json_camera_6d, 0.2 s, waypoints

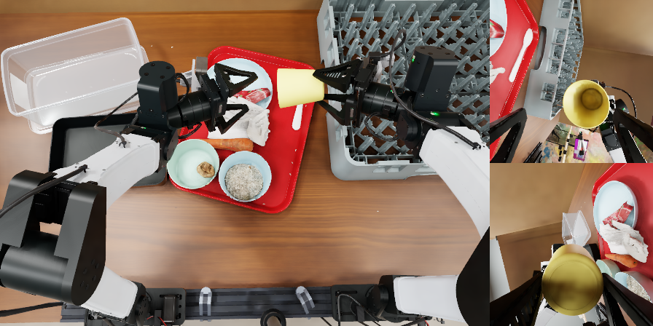R 144 -146 645, -84 -32 44, 20 56 80, 60. L 3 -137 670, 89 -31 34, 16 -48 -86, 92. Camera 789, 0 -30 -95
{"right": {"position": [0.144, -0.146, 0.645], "rotation": [0.501, -0.765, 0.404, 0.203, 0.558, 0.804], "gripper": 0.060}, "left": {"position": [0.003, -0.137, 0.670], "rotation": [-0.430, -0.819, 0.380, 0.159, -0.483, -0.861], "gripper": 0.092}}

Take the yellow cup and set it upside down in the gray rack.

{"right": {"position": [0.182, -0.173, 0.637], "rotation": [0.550, -0.805, 0.222, 0.396, 0.485, 0.780], "gripper": 0.054}, "left": {"position": [0.000, -0.147, 0.645], "rotation": [-0.352, -0.926, 0.134, 0.361, -0.266, -0.894], "gripper": 0.086}}
